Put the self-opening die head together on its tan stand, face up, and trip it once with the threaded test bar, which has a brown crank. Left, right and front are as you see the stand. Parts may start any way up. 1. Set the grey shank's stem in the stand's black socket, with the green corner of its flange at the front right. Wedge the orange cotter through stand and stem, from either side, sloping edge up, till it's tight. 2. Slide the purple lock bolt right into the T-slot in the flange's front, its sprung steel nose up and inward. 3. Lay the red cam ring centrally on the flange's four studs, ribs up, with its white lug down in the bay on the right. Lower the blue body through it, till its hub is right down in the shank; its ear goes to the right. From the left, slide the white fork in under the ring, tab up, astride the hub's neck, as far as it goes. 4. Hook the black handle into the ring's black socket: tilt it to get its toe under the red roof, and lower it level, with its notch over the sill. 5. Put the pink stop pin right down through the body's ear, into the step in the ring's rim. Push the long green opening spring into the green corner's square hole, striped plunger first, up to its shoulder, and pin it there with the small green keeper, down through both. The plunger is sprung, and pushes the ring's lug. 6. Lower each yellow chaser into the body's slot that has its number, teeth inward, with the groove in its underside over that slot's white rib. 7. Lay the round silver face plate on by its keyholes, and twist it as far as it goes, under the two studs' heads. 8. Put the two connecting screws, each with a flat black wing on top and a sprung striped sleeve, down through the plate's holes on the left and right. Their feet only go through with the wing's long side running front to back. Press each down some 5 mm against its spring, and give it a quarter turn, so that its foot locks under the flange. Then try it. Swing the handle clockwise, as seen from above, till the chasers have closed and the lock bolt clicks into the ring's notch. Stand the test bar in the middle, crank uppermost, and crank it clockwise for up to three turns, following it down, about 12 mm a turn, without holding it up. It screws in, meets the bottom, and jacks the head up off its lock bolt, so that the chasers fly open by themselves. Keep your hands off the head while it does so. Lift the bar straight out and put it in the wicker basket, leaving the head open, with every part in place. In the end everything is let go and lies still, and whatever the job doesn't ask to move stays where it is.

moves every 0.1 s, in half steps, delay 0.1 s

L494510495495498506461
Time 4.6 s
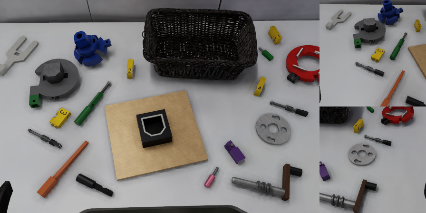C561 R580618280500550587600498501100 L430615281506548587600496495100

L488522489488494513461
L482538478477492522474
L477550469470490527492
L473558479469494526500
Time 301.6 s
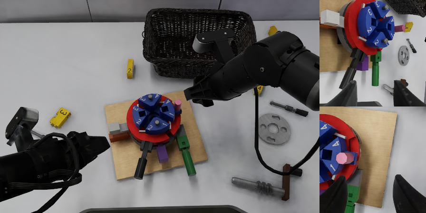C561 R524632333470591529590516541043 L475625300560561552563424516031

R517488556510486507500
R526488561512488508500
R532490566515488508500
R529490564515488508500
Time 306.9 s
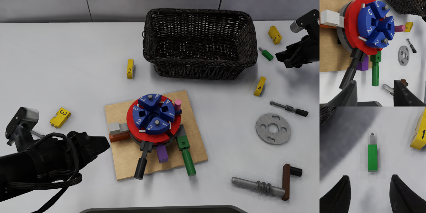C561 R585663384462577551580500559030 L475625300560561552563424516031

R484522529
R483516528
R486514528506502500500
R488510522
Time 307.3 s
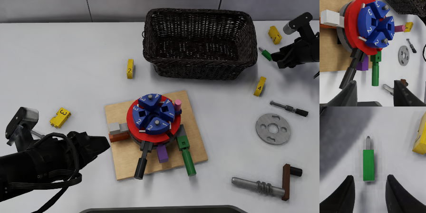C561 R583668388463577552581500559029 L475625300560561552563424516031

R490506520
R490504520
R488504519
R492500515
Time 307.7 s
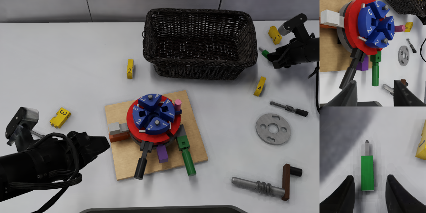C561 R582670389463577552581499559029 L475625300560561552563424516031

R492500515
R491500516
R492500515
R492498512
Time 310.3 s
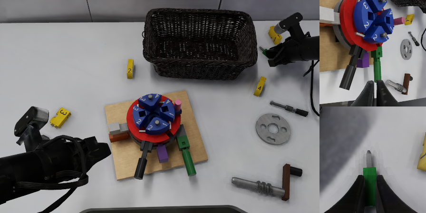C561 R581671392463576554582499557011 L480626300563561548568427505000

R491422492500500503490 L563488508532538513500
R491432492 L546488506523526507500
R483430492500500506490 L538490505520522507500
R475426489501502511490 L537492504519520506500
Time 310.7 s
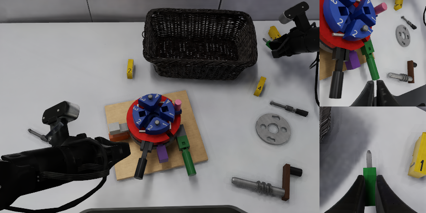C561 R580660392463575555582499557011 L487627300566561544572432484000

R470416486499506516490 L540494504522524509500
R475432489501504511490 L531492504517518505500
R471434484499504513490 L531494504517518505500
R468432479497504516490 L536496502519518506500
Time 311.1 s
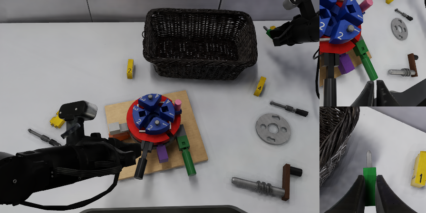C561 R576649392460572558584503554011 L492628301568560541572437471000

R460422475497506519490 L540496501522522509500
R468438476497504516490 L531494501519518506500
R462444471492506517490 L533496503519518506500
R454446464487508523490 L537500501520520507500
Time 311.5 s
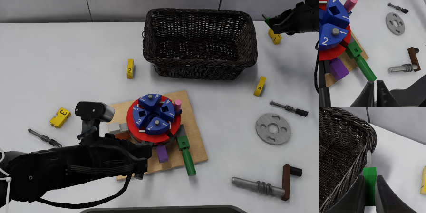C561 R571637390457568560586510551011 L497629300570560540572444458000

R447442457484510529490 L540502501523522510500
R439446451479512532490 L547508499527526511500
R435454444473514535490 L551512497530528514500
R451472456477510528490 L540506498523522510500
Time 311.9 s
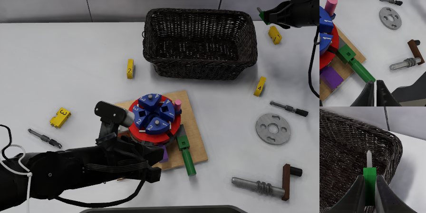C561 R563628384451566557586527543011 L504632300571560537568456442000

R451480453475510528490 L540510498525522511500
R449484449470512530490 L544514496528526514500
R442488442464514534490 L549522490532530518500
R437490438459514536490 L550526489534532520500
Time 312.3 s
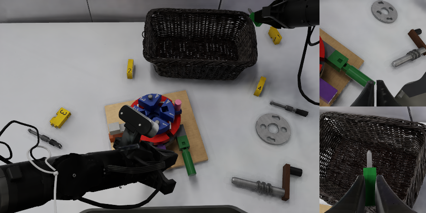C561 R555624378445565553584545531011 L510636299570562536563471428000

R440494435458514535490 L549530488535534521500
R443496435458514532490 L546532488537534522500
R444498433456516531490 L543534485535536524500
R446496435455516529490 L540534482535534524500
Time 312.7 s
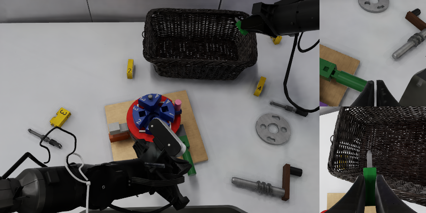C561 R546623369438565544576564512011 L516644297568565534551491415000

R448496432453514528490 L539536481534534525500
R450496430455514526490 L536538481533532527500
R451498429453514525490 L529546483530528527500
R452496427453514525490 L525552485527526524500
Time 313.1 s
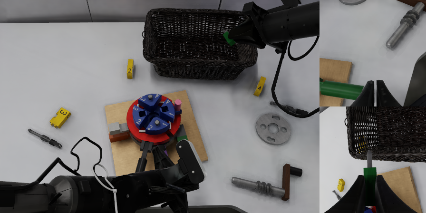C561 R537622360433565535566574489011 L521652293563570533533514407000

R455496427452514524490 L517546491519516515500
R457496426450514522490 L512536495510510507500
R458498427450516520490 L510522498506506500500
R459498426449514518490 L507518495
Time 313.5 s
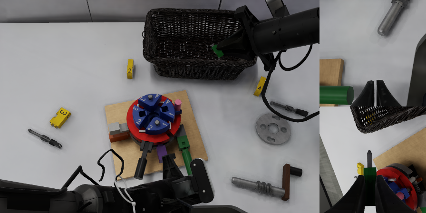C561 R529621349428564525554575461011 L523660293561572534525524406000

R462502425448514515490 L504514496
R465504425448514515490 L504512496
R468510428448514513490 L504506496
R471512431447514511490 L503502494
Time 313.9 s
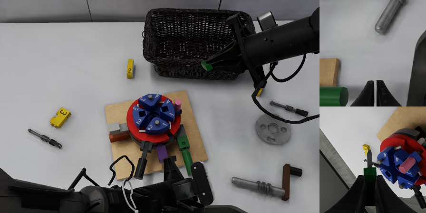C561 R524621340425564516545567441011 L523662292561572534525524406000

R474520433447514508490 L501498496
R477524433445514507490 L501498496
R477532436445514504490 L501498496
R478538437445514504490 L501498496
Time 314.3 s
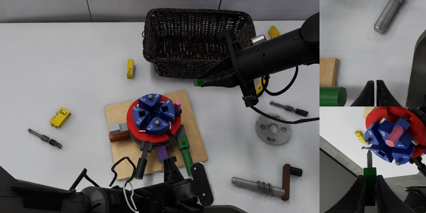C561 R520624332424564506536550421011 L523662292561572534525524406000

R483548441445512501490 L501498496
R486556444445512499490 L501498496
R486560447446512497490 L501498499
R487562448447510496490
